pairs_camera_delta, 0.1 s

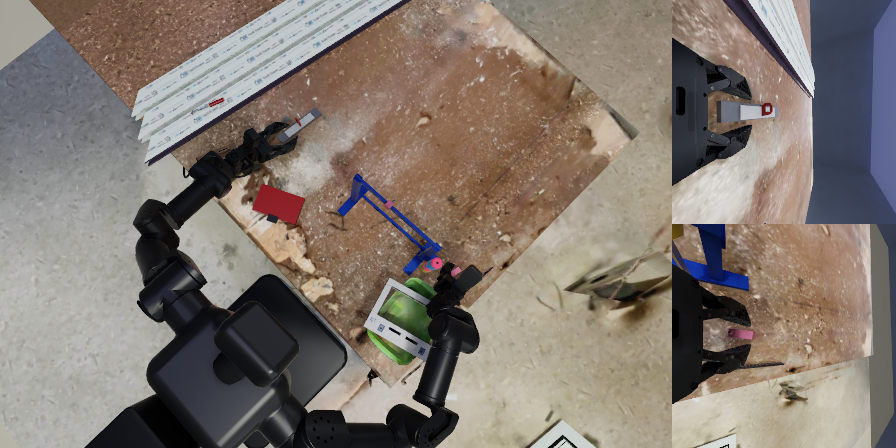R 402 157 1458, 41 -29 86, 70 71 -10, 37. L -155 -328 1565, 73 -52 44, 63 77 -14, 52. Camera 1492, 0 -18 -98

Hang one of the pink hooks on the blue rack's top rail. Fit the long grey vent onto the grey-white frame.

R: position x=+2 y=-4 z=+5 rotation rx=+0.1 ry=+0.0 rz=+0.0 grip=-37 | L: position x=+4 y=-5 z=+2 grip=-40
